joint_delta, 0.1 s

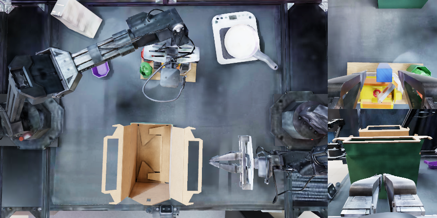R joints 46 -2 69 49 -74 -16, -121 -135 159, 0 100 -3, 100 0 -2, 0. L joints 26 38 -36 -18 96 116, 153 -13 123, -34 1 -94, 5 100 0, 47. Camera 2 4 852, 4 1 -100, 0 -100 -1

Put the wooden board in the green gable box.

L499499507502493503497
